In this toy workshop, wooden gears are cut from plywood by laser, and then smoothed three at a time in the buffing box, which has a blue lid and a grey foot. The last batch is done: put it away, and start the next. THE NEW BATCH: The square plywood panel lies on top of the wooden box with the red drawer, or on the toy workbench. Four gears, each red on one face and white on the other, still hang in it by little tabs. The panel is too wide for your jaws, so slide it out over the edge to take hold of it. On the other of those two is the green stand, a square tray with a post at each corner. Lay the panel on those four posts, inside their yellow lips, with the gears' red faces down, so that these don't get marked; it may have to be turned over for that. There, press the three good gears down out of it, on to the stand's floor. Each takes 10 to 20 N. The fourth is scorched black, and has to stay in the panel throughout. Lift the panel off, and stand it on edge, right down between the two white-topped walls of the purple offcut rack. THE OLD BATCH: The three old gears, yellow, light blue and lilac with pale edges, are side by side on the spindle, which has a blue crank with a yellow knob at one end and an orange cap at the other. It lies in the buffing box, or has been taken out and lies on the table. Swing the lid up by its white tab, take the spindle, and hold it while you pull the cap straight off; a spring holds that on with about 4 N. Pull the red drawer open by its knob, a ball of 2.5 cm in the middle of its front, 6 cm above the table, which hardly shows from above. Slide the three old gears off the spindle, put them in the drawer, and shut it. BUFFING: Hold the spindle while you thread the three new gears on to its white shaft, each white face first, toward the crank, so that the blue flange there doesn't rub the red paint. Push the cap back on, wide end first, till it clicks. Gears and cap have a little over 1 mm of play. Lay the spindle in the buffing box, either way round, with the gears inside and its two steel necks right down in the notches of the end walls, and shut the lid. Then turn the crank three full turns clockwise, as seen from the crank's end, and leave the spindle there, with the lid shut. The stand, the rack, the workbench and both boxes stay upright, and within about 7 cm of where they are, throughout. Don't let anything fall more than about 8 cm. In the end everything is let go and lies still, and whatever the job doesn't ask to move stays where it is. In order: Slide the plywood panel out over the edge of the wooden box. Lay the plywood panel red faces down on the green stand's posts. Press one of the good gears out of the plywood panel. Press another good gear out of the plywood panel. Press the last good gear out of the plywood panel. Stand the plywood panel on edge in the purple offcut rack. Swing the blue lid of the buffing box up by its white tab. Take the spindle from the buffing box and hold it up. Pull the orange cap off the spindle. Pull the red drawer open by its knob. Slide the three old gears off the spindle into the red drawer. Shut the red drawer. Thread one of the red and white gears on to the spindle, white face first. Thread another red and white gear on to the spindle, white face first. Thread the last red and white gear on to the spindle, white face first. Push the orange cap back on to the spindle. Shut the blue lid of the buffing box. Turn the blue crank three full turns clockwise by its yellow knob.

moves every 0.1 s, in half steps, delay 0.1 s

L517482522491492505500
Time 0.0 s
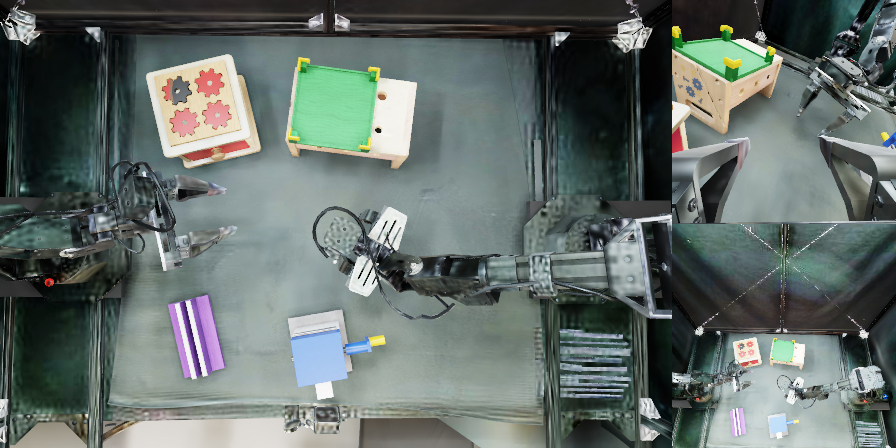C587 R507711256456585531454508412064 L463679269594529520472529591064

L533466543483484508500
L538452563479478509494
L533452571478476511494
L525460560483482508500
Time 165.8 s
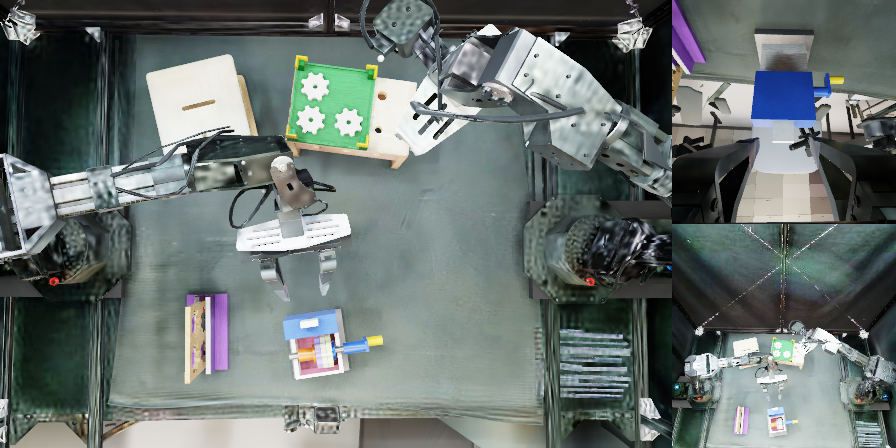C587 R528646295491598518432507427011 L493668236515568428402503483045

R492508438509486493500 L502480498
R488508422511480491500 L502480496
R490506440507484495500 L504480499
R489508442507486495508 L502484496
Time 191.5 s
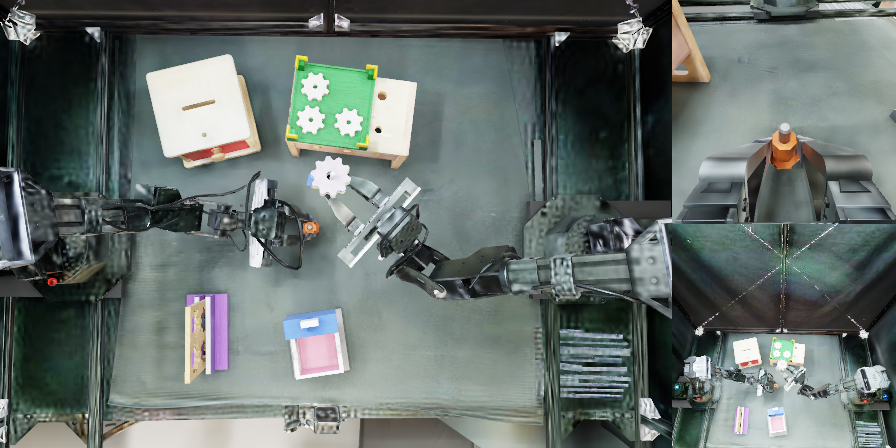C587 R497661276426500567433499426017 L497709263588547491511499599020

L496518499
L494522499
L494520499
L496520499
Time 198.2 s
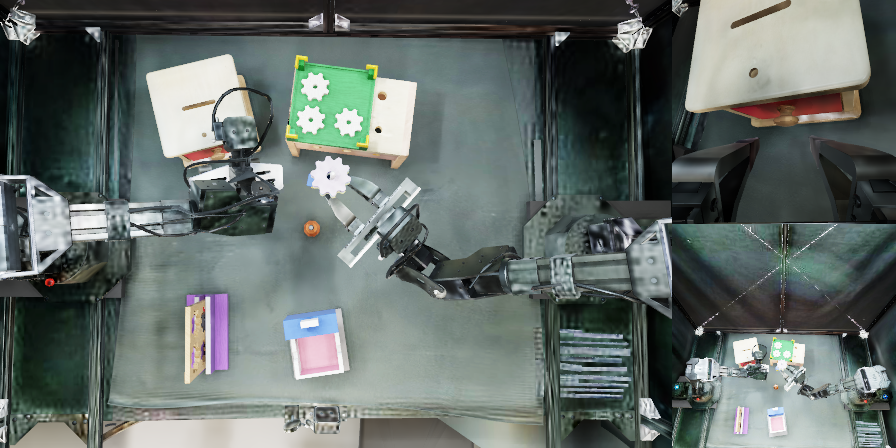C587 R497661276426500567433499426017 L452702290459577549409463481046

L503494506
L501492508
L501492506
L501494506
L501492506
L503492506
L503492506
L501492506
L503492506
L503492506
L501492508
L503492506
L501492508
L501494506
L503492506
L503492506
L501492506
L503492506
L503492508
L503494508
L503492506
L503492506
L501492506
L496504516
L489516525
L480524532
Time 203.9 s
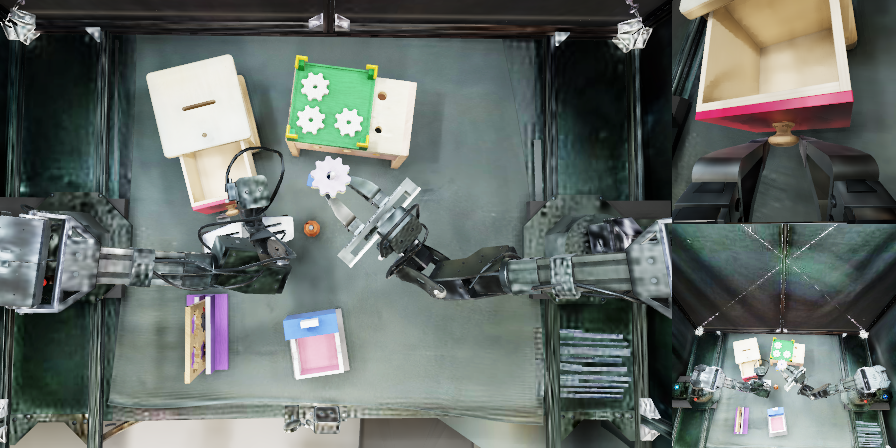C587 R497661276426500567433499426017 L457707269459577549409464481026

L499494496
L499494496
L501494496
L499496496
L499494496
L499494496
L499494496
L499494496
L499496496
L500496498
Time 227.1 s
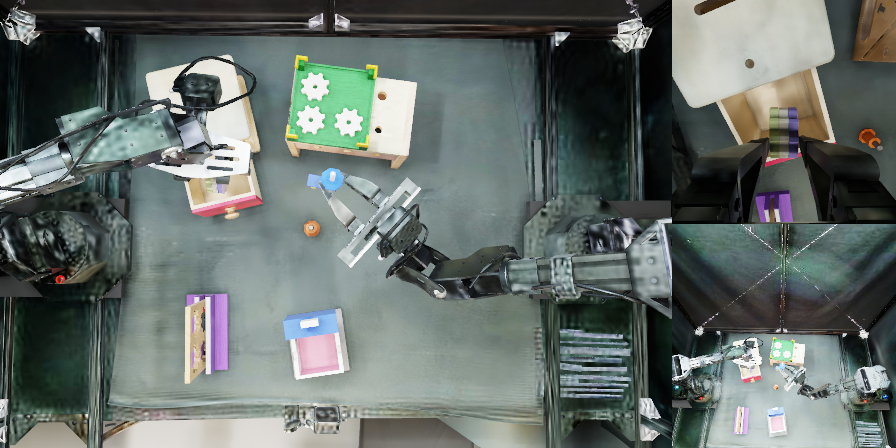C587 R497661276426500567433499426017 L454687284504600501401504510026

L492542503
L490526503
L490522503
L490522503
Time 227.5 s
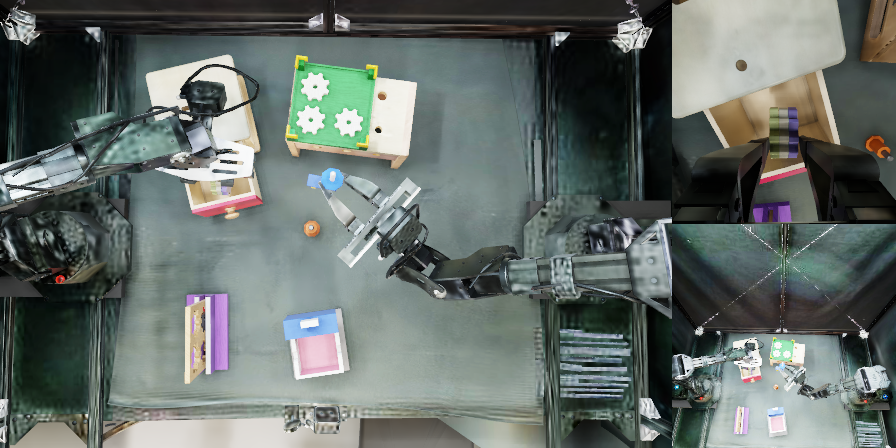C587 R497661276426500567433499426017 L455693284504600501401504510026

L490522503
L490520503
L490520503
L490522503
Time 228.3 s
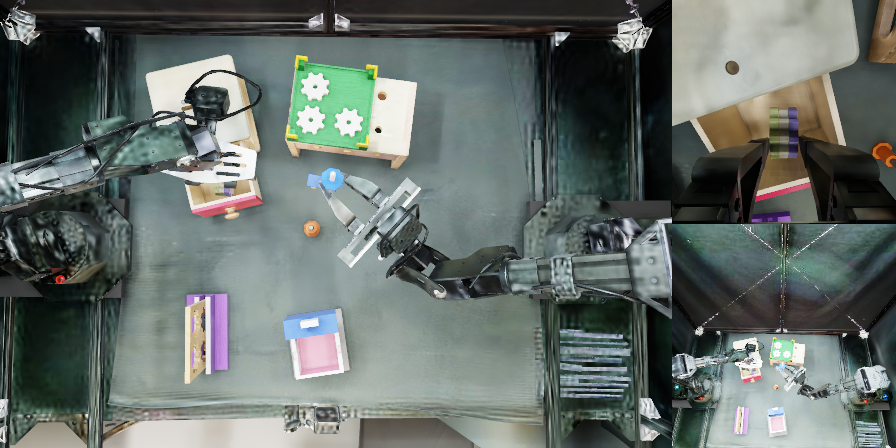C587 R497661276426500567433499426017 L455698284504600501401504510026

L488504502
L492502503
L496500501
hold
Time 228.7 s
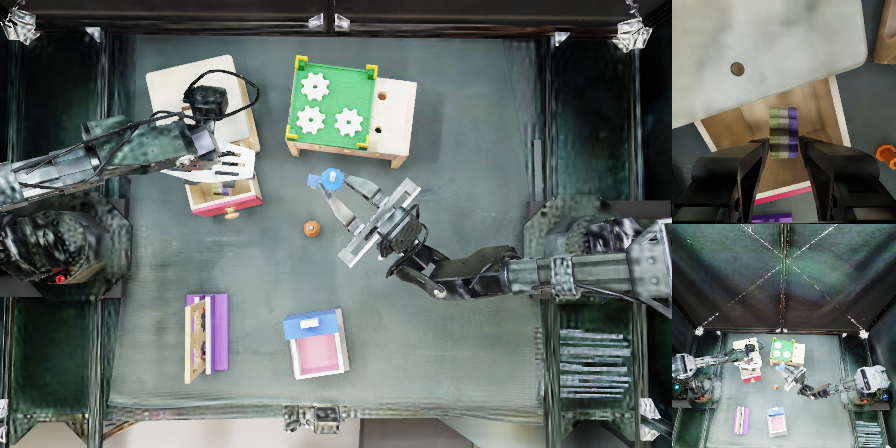C587 R497661276426500567433499426017 L454699284504600501400503509026

hold
L496500501
L496500499
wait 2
L496506499
L494512499
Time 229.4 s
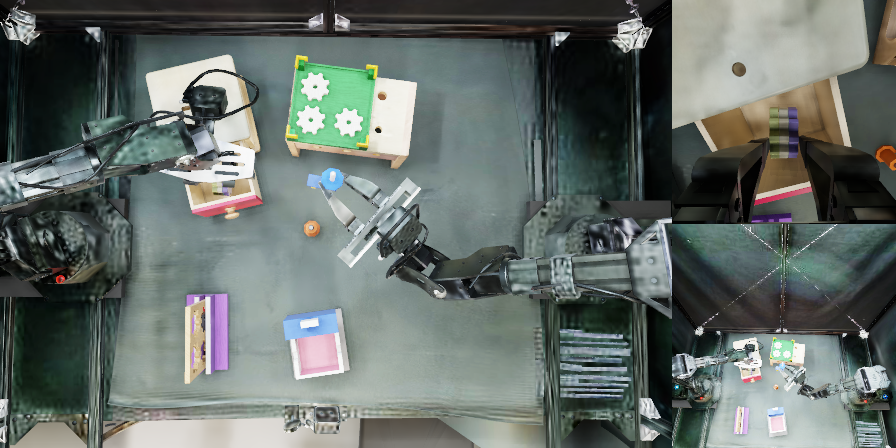C587 R497661276426500567433499426017 L453699284503600501400503509026

L496514499
L498516500
L500518500
L500518500
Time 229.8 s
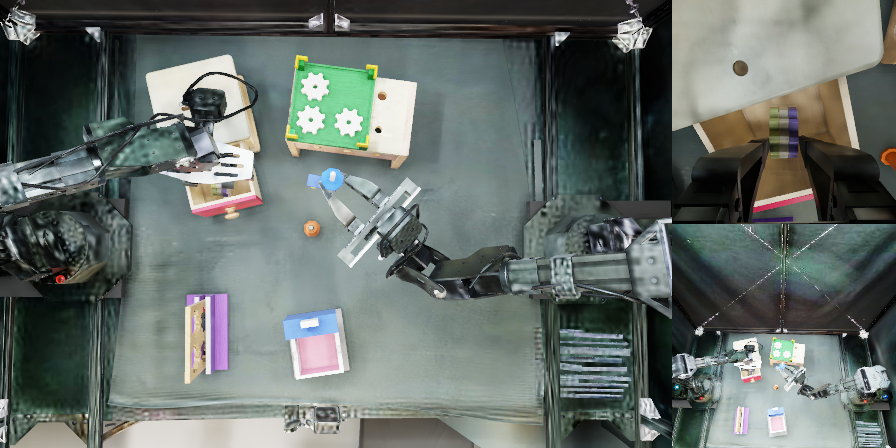C587 R497661276426500567433499426017 L453701284503600501400503509026

L500518500
L500518500
L500516500
L500516500
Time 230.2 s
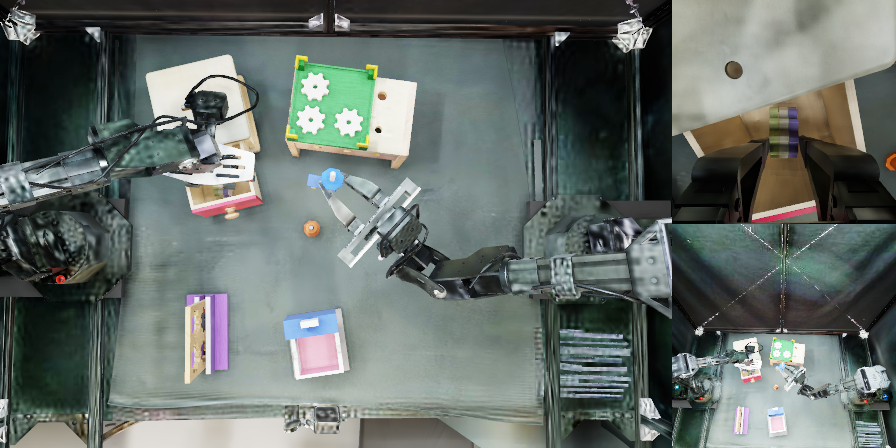C587 R497661276426500567433499426017 L453704284503600502400503508026

L500518502
L500500500
L500500500
hold
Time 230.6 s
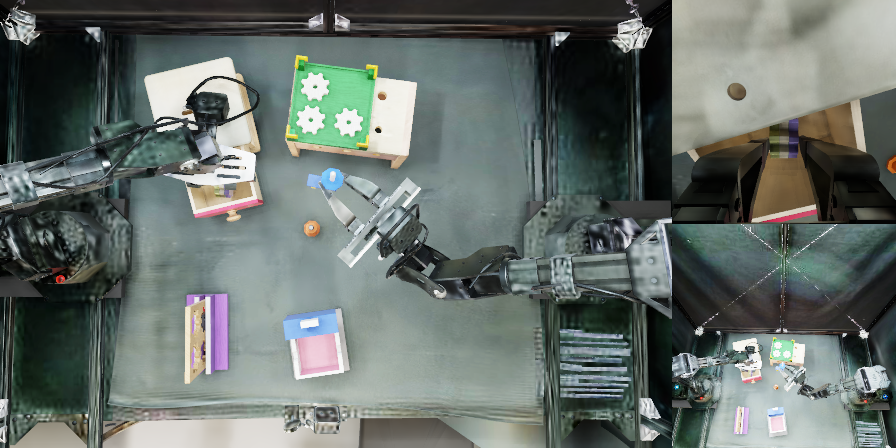C587 R497661276426500567433499426017 L453705284504600502400503508026

L500500500
L500498500
L502496500
L502494500
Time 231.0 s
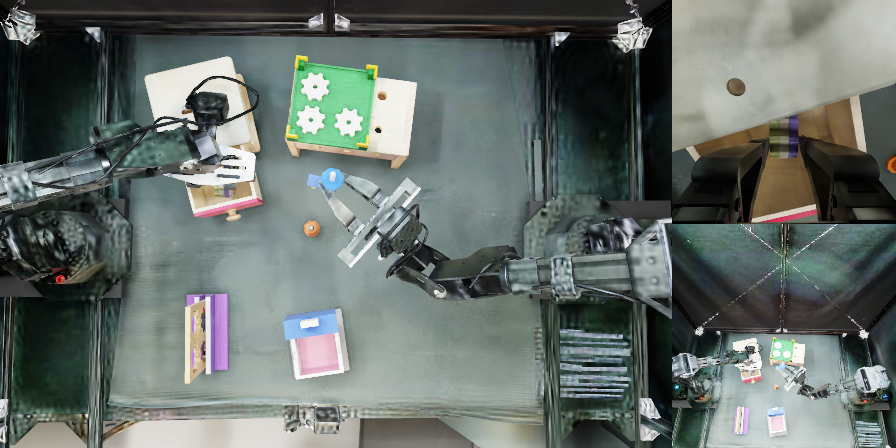C587 R497661276426500567433499426017 L453705284504600502400503508026

L500496500
hold
L502496500
L502496500
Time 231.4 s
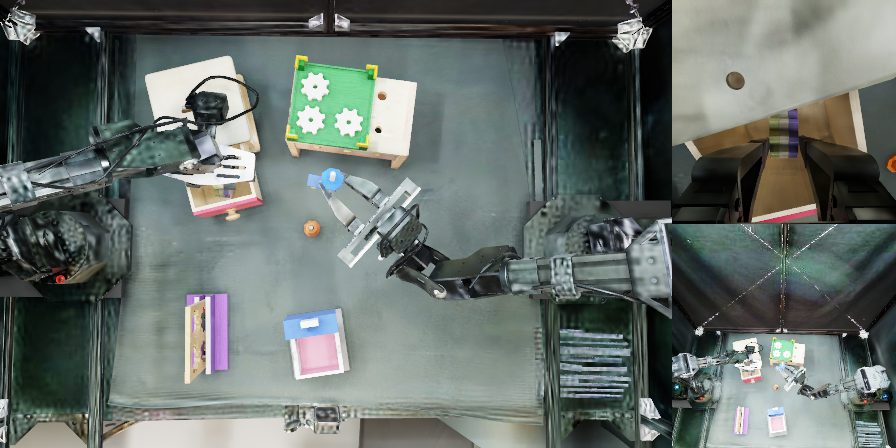C587 R497661276426500567433499426017 L453705284503600502400503508026

L502498500500500500514
L502498500500500500511
L502498500500500500509
hold
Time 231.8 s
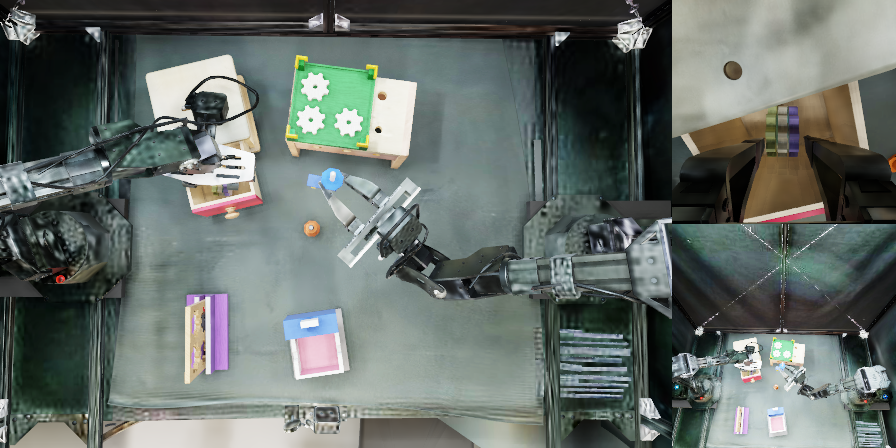C587 R497661276426500567433499426017 L453705284503600501400503508036

L504498501
L504498501
L504468501
L504438501
L504412501
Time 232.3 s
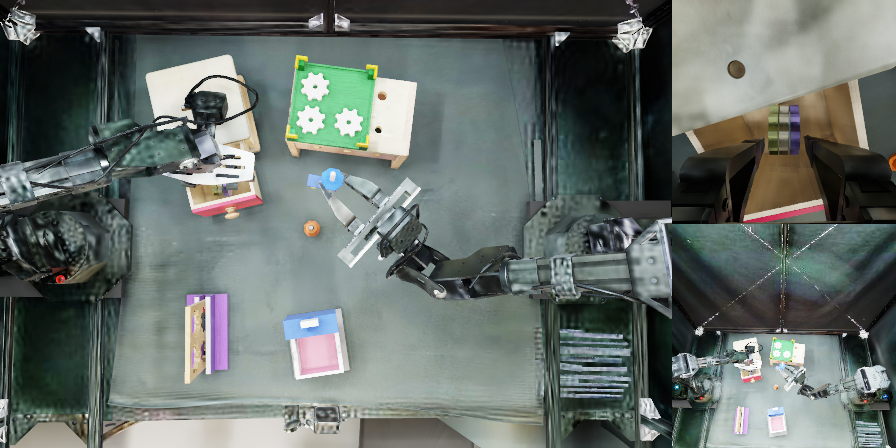C587 R497661276426500567433499426017 L452702284502600501400502508036

L504406502
L507404493504498497500
L508404483508496497500
L516416456522490499491
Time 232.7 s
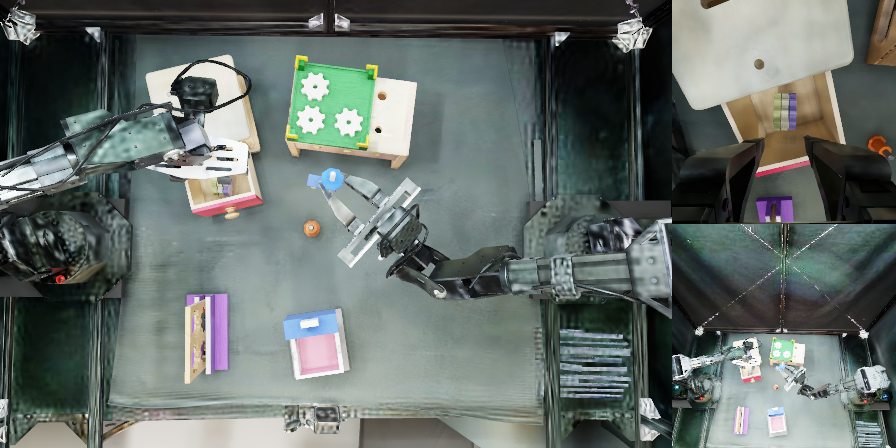C587 R497661276426500567433499426017 L452687284502600502400502506036

L521428434532486500491
L526462421536486501488
L524490422538486501492
L516500452524492499500
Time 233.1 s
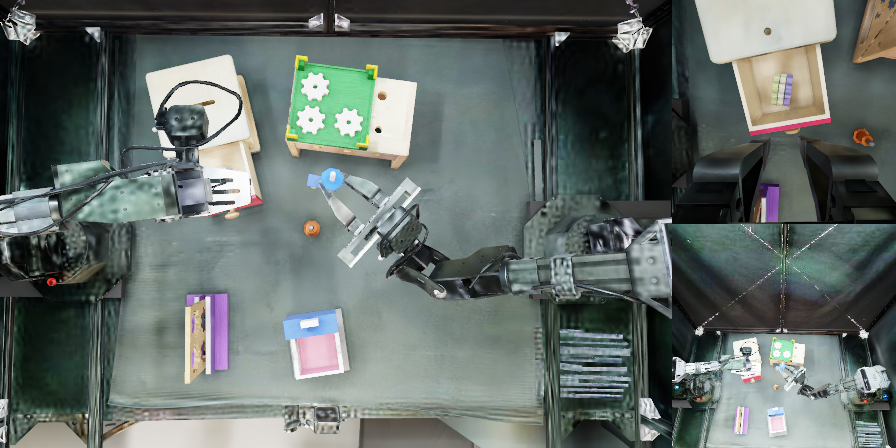C587 R497661276426500567433499426017 L455678272499598520400500494023

L511524461520494501493
L510548467522490503493
L510564455524492505500
L508570455522494505495
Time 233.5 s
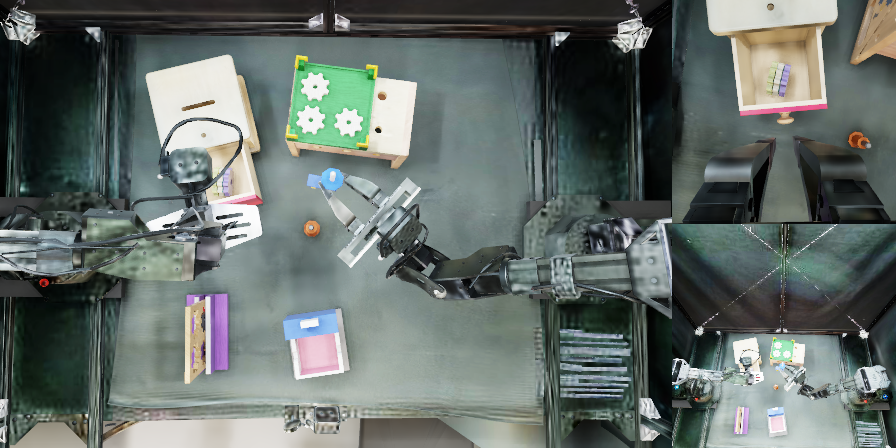C587 R497661276426500567433499426017 L458683264496594533401501486015

L505568464518494504500
L502560472514496504500
L499550478512498504500
L498536484510498503500
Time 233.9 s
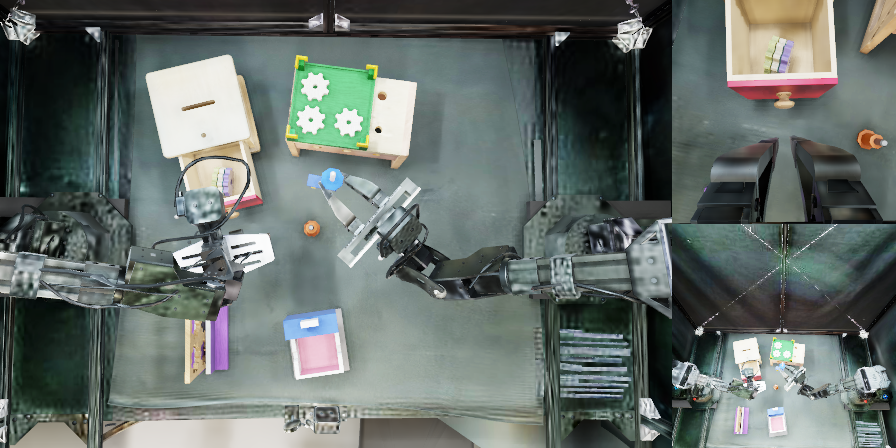C587 R497661276426500567433499426017 L460693258493591542402502481010

L495530495508500503500
L494526503506500503500
L493524507
L493522507
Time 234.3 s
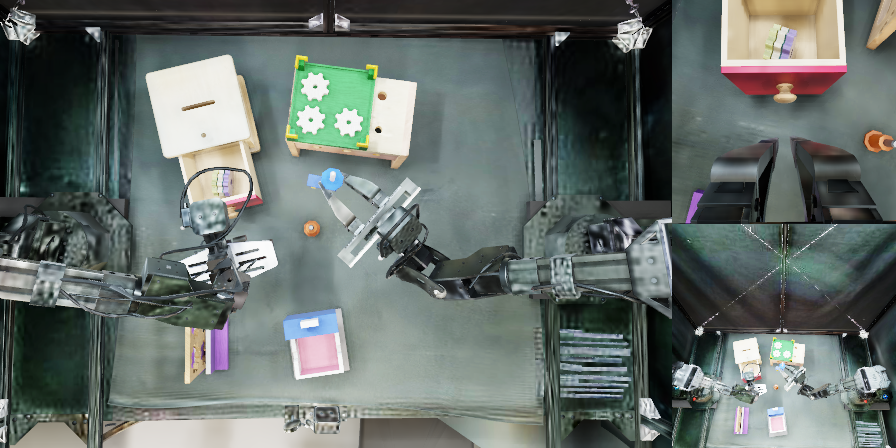C587 R497661276426500567433499426017 L460698257492589545402502479010

L493520509504500502500
L493518509
L491520511
L491516509504500502500
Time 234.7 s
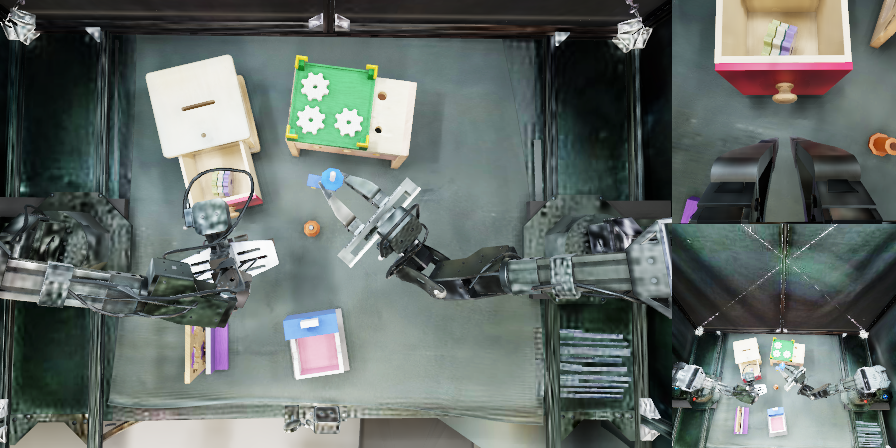C587 R497661276426500567433499426017 L460701258492588546402502479010

L493510507
L493506505
L494502503
L492502503
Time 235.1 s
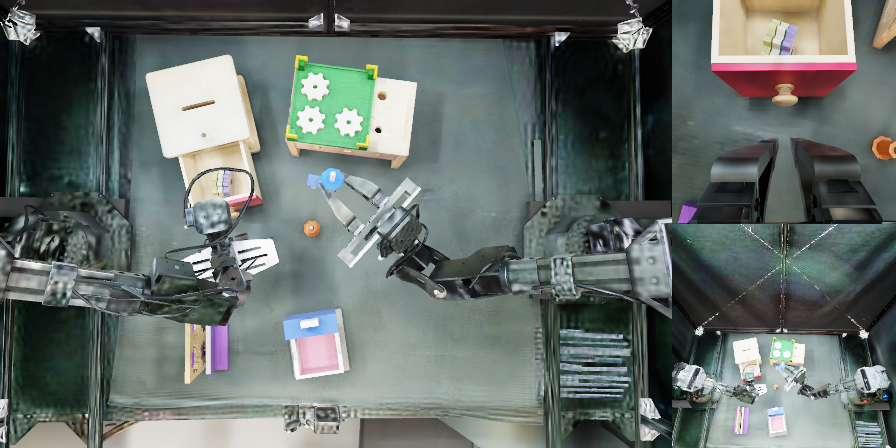C587 R497661276426500567433499426017 L459703258492588547402502479010

L492502503
L494502503
L494502503
L494502503
L494502503
L494502503
L494502503
L494502501
L496500501
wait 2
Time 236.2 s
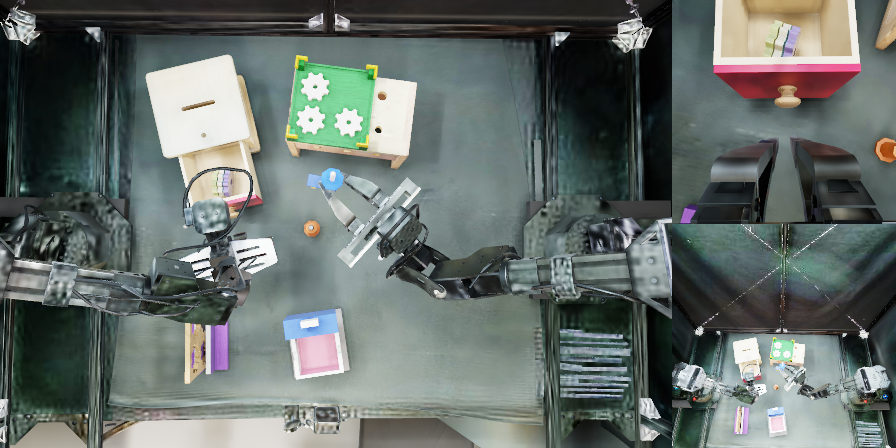C587 R497661276426500567433499426017 L459703259491588547402501479010

hold
L495508520
L493514541500498500500
L488512559
L486506565
L486500565
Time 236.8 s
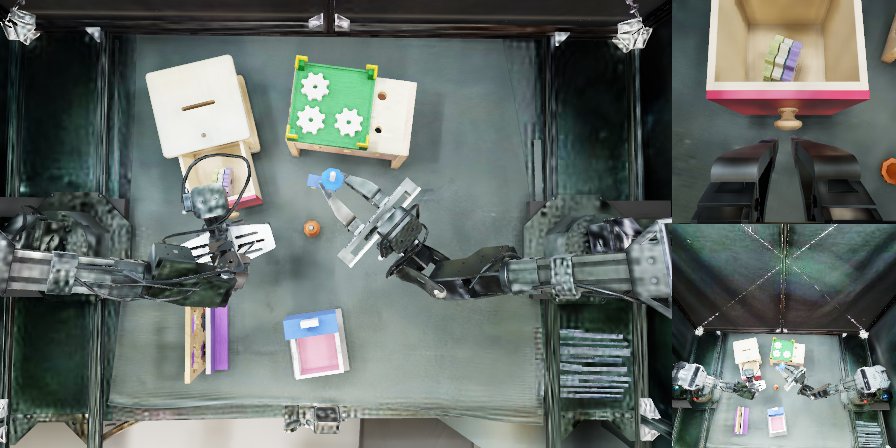C587 R497661276426500567433499426017 L457705266490587548402501478010

L486498565
L490498543
L491496539
L491496537
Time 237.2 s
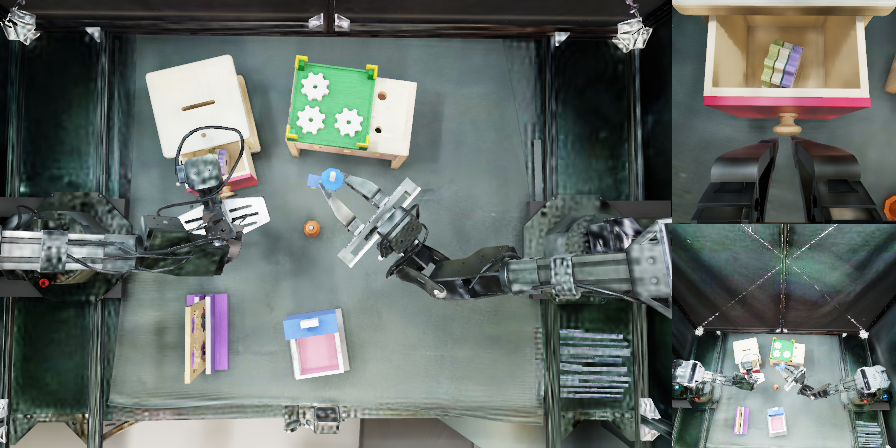C587 R497661276426500567433499426017 L455706275490588547403501478010

L491496541
L494496529
L495498524
L495498522
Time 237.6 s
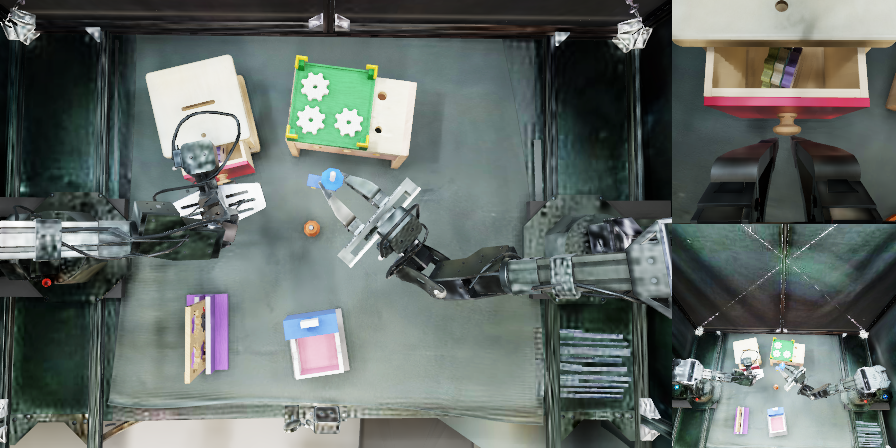C587 R497661276426500567433499426017 L453705280490588547403501478010

L495498522
L495496522
L495498520
L495498520
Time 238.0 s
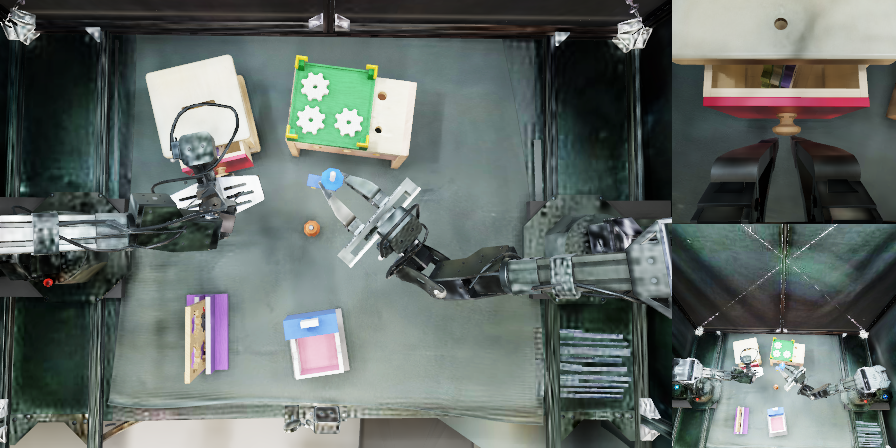C587 R497661276426500567433499426017 L453705284490588547402501478010

L495498520
L498496514
L499498508
L499496504
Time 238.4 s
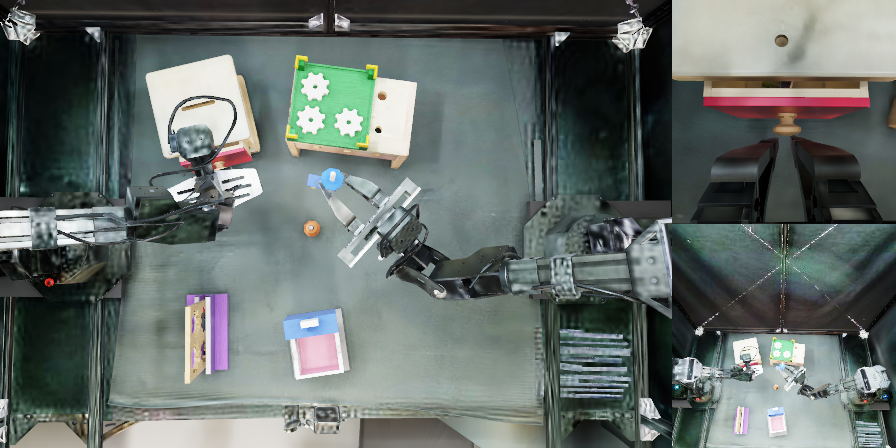C587 R497661276426500567433499426017 L452705286491588547403501478010

L501498504
L501498504
hold
L502498502
L501498504
L502498500
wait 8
L499500506
L496500514
L496500516
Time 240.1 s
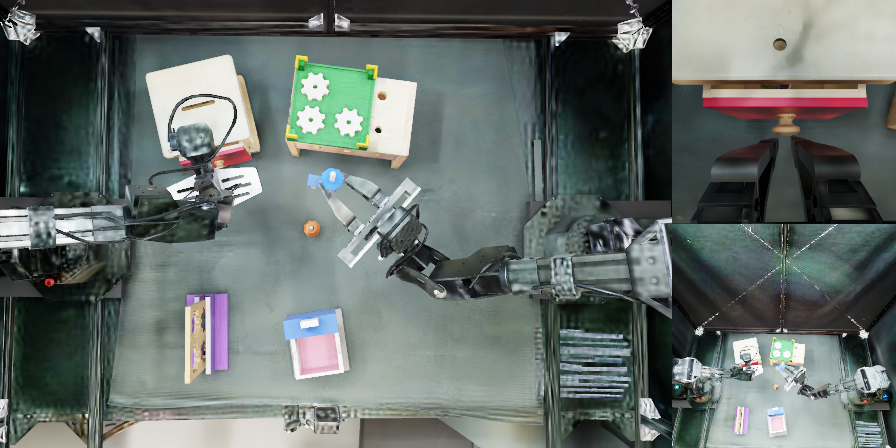C587 R497661276426500567433499426017 L452705287491588547402502478010

L494502515
L494502515
L492502515
L492500517
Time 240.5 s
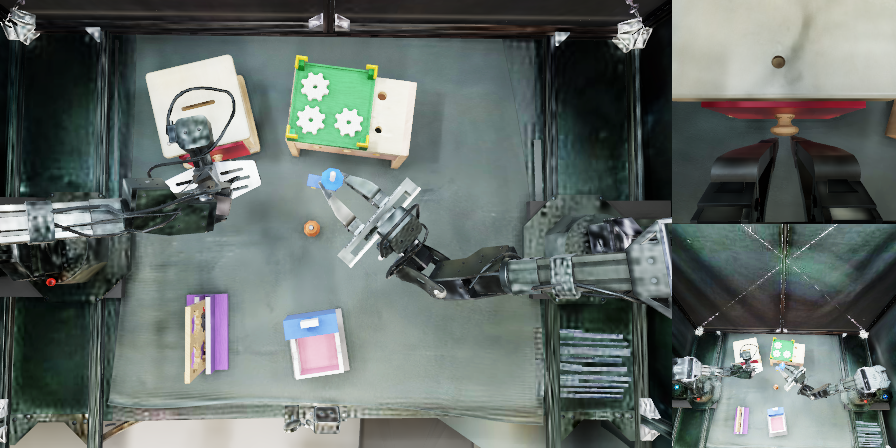C587 R497661276426500567433499426017 L452705289491588547402502478010

L492500517
L494500517
L495502509
L498502504
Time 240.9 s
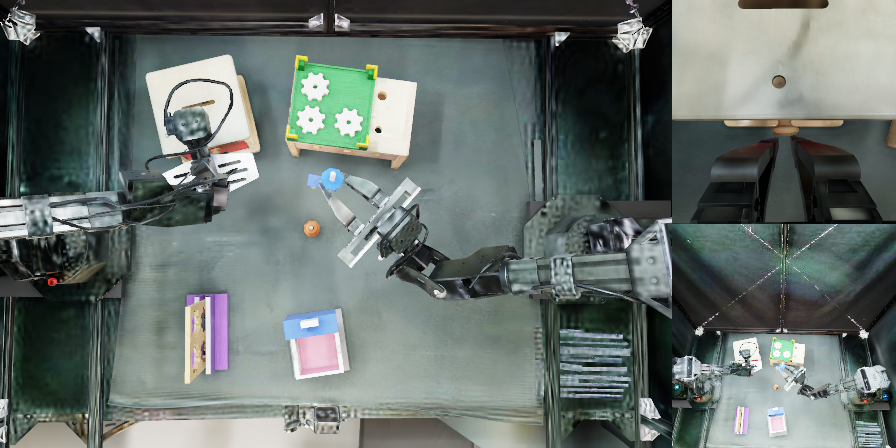C587 R497661276426500567433499426017 L451705292491588547402502478010

L496502503
L498502504
L498502504
L496502503
L496502503
L498500504
L498500504
L500500500
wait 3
R508490483500496500490 L505480480
R519480464500492500490 L513458459498500500500
R521478462500492500490 L520456454
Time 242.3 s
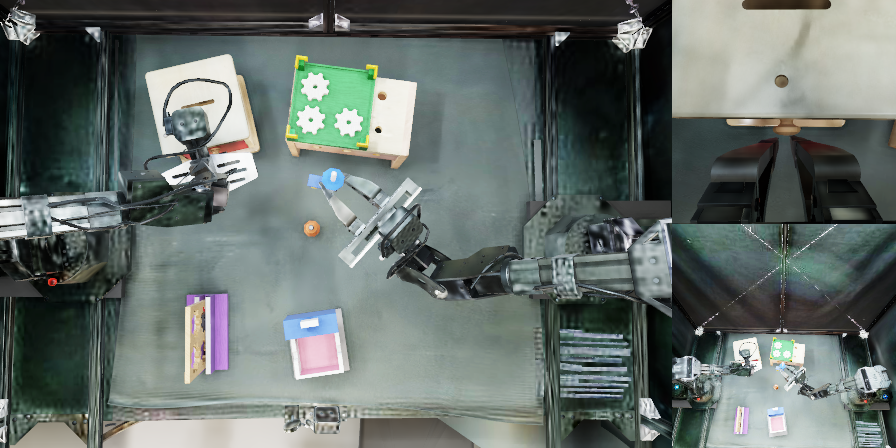C587 R498660276425500566434498425017 L450704291490588547403501477010

R524478453500490498490 L538446458489500491500
R529476449500488498490 L547436468480498485500
R533472444498486498490 L552426474476496483500
R534472442498486498490 L553424483474494483507
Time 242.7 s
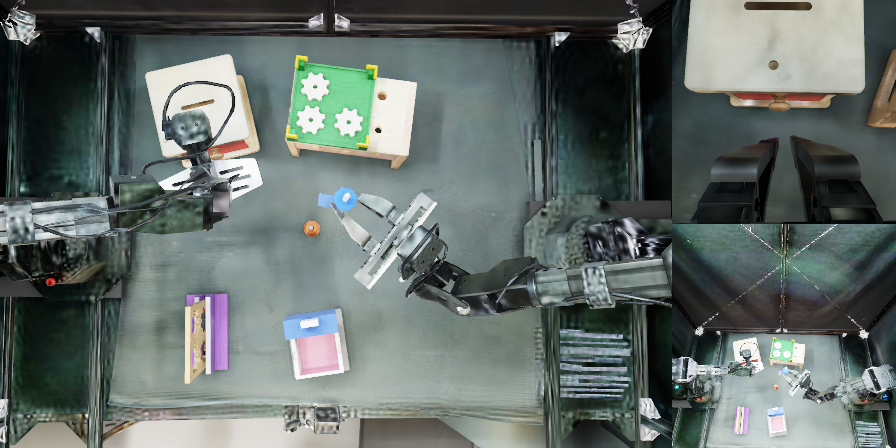C587 R502655267421500562438498421017 L455695286492591541403502476010

R536472440498486498490 L556424485472492480507
R531476444498486498490 L554428489474492481500
R529478447498488498490 L556430489472492480505
R528478451498488498490 L558426489470492480505
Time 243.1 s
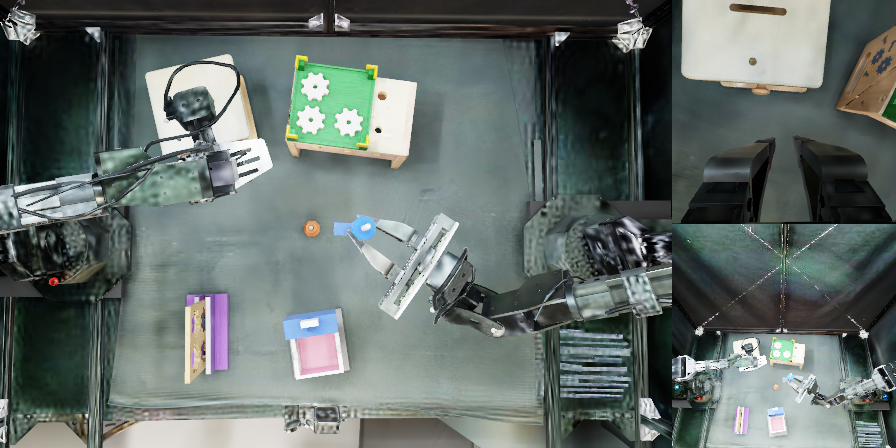C587 R507649257416500555445497416017 L462683285499597526405506471017

R523484461500490498490 L552438491474494483500
R513496475501494496490 L553440493472494482505
R505504491 L559436496468494480505
R502506496 L547450498476496483500
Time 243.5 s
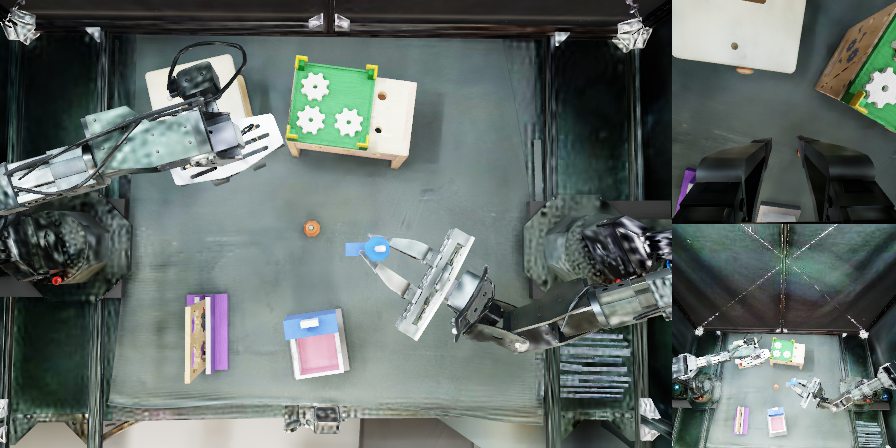C587 R511645251414501551449497414017 L470673285507599510407510464023

R501506496 L546452502474494483505
R501506496 L554450503469492478505
R501506496 L561450514463490475507
R499508496 L560454520461490475505
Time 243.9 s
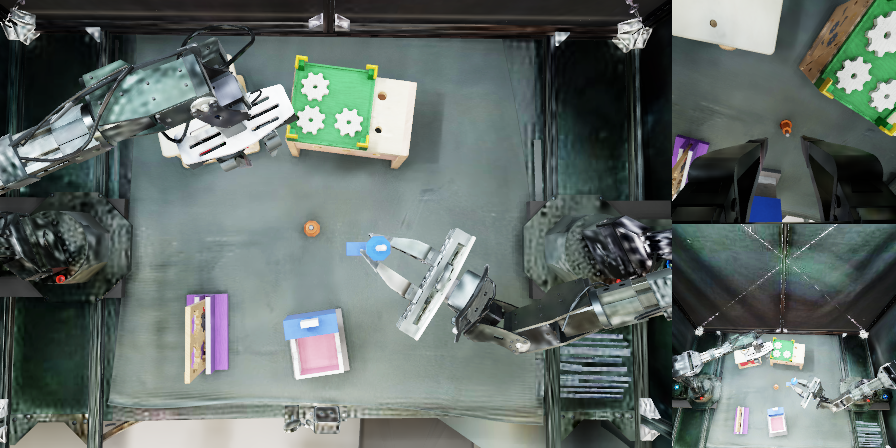C587 R511645251414501551449497414017 L476665287516598493410511457030

R499508494 L555466525461492475507
R499506496 L553474527461492475505
R499506496 L552484535461490473508
R500508498 L549492539461490473505
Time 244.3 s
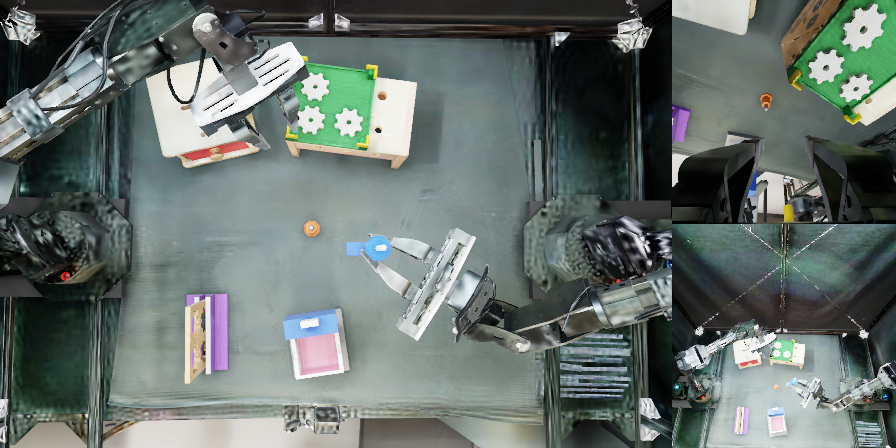C587 R511645251414501551449497414017 L484662293529591472415511448039

R500506498 L547500544461490473507
R499506496 L544504548463490473505
R499506496 L541512554463490473508
R501506496 L539516557463490473505
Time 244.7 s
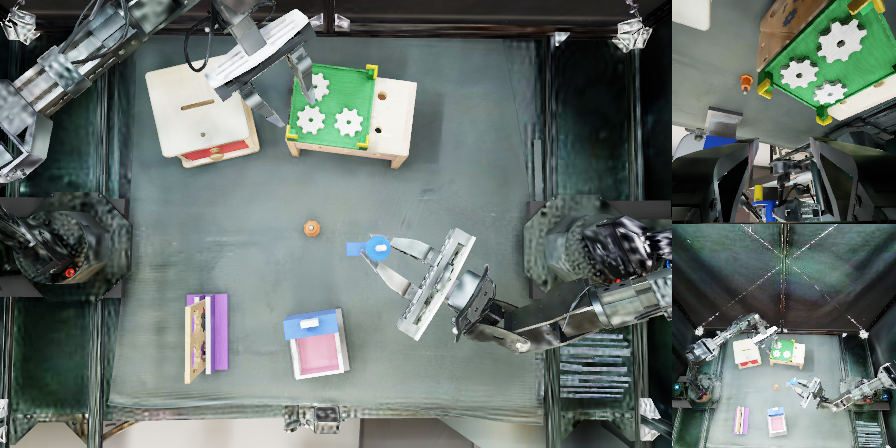C587 R511645251414501551449497414017 L489665303543578455421508440048

R501506496 L530506536474494481500
R499506496 L526504530478494483505
R500506498 L529502526480496481505
R501506496 L529506528480496481500
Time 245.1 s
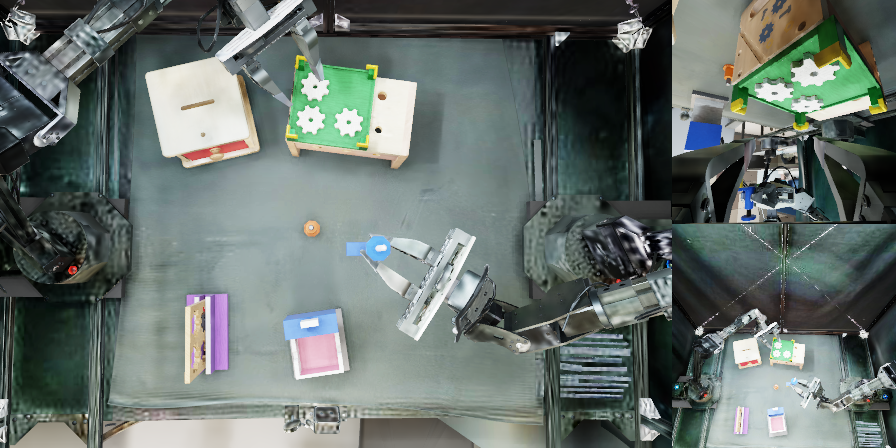C587 R511645251414501551449497414017 L492671312552566445424505435055

R499506496 L523498523484496484500
R501506496 L520496515490496487500
R500506498 L520498505495498489500
R499508496 L518498500497500492500
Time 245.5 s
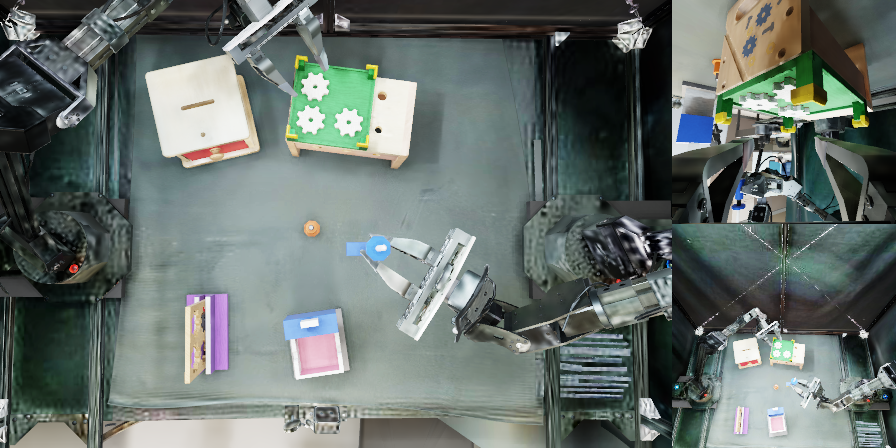C587 R511645251414501551449497414017 L494675317556558441426502432056

R500506498 L518498498497500492500
R499506496 L516496500499500492500
R501506496 L516496500499498492500
R501506496 L516494500499498492500
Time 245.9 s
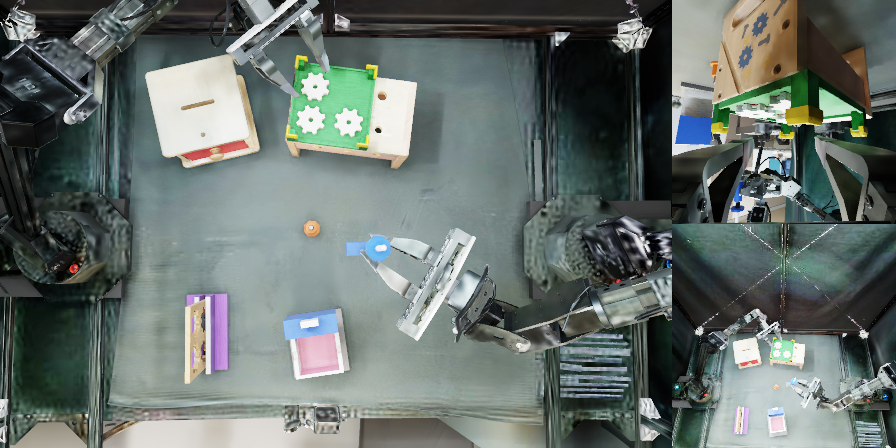C587 R511645251414501551449497414017 L494678317557556440426502432056

R499506496 L514496500497498494500
R500506498 L514492498497500494500
R501506496 L515486494499500494500
R499506496 L513482494501500494500
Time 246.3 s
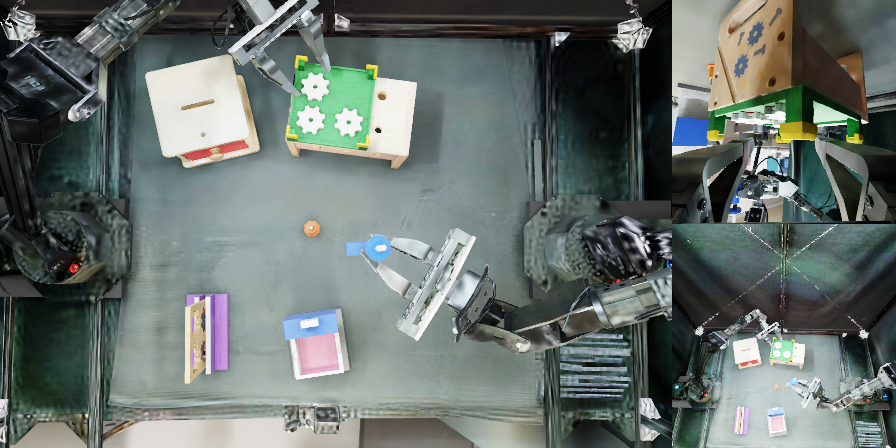C587 R511645251414501551449497414017 L495680318558555439427501432056

R500506498 L513480494501500494500
R501506496 L515478494501500492500
R501506496 L513480494501500494500
R498508498 L513480494501500494500
R500506498 L513480494501500494500
R499506496 L513480494501500494500
R501506496 L513480494501500494500
R500506498 L513480494501500494500
R500506498 L515480492501500494500
R499506496 L513480494501500494500
R501506496 L513480494501500494500
R500506498 L513480494501500494500
R499506496 L513480494501500494500
R499508496 L513480494501500494500
R501506496 L513480494501500494500
R500506498 L513480494501500494500
R501506496 L513480494501500494500
R501506496 L513482494
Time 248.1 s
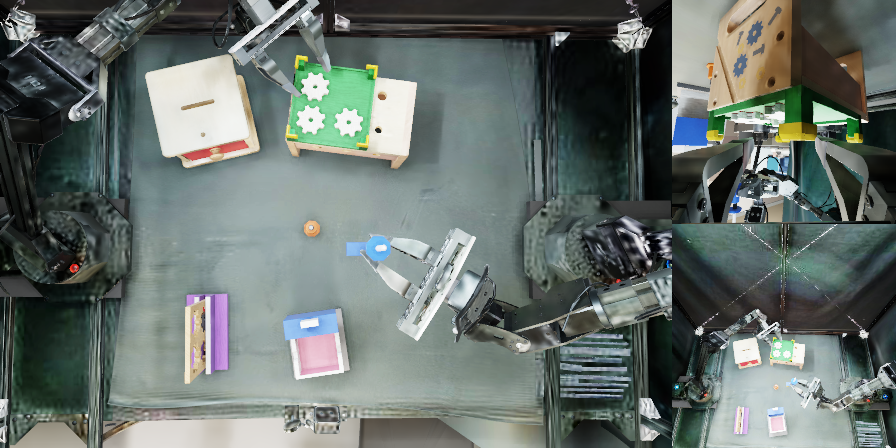C587 R511645251414501551449497414017 L495680318558554439427502432056

R500506498 L511486495
R500506498 L509488495
R499506496 L507488493
R501506496 L507488493
R501506496 L507490493
R500506498 L507494491
R499506496 L510500487
R500506498 L510506487
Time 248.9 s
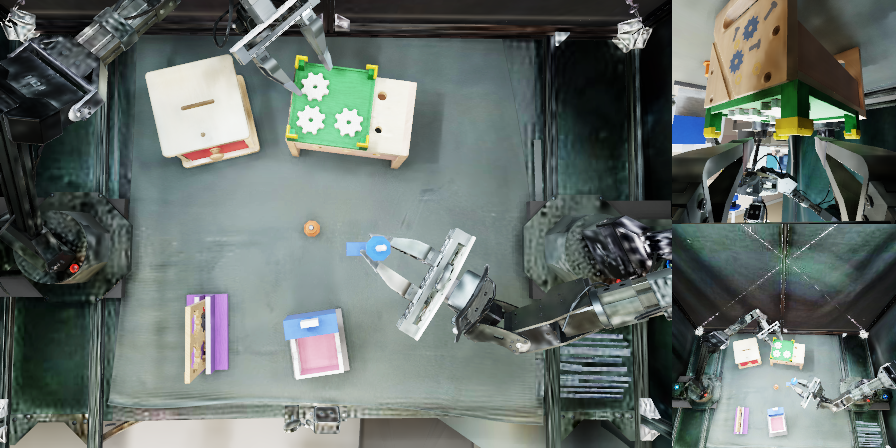C587 R511645251414501551449497414017 L496679319559553440428503431056

R501506496 L510502485
R500506498 L506508485
R500506498 L506512487
R500506498 L506514487
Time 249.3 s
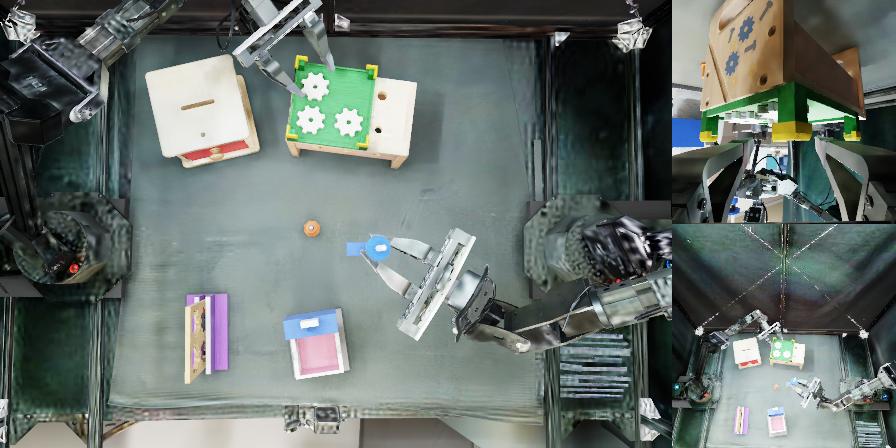C587 R511645251414501551449497414017 L496680318560554440428504431056

R501506496 L504512486
R499506496 L504516488
R500506498 L503518490
R500506498 L504522488
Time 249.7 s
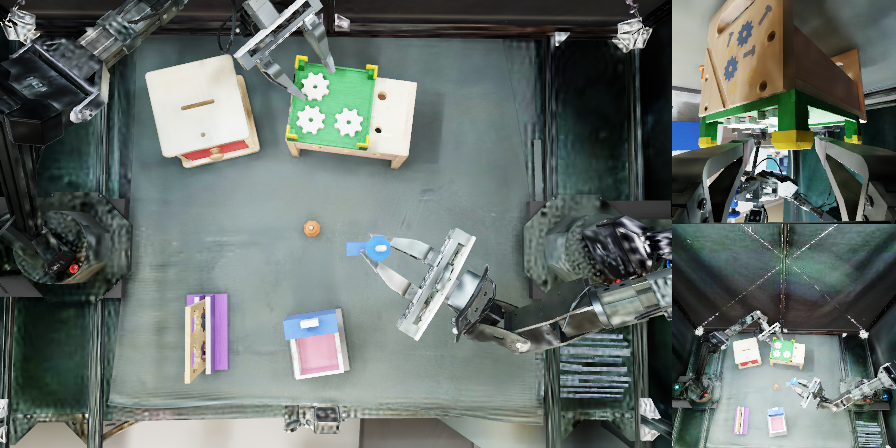C587 R511645251414501551449497414017 L497681318560554441428505431056

R500506498 L504520488
R501506496 L504518488
R499506496 L503522490
R499506496 L504524488
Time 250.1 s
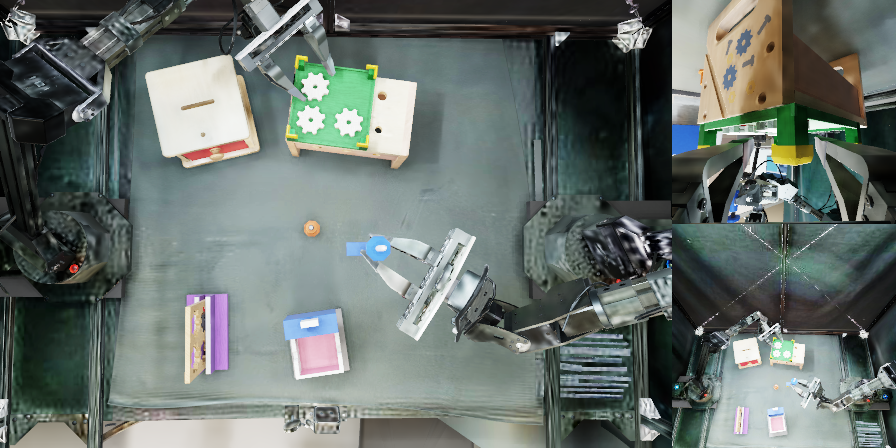C587 R511646251414501551449497414017 L497684318560554441428505431056

R499506496 L504520488
R498506498 L501518490
R498506498 L504520488
R500504498 L504524488
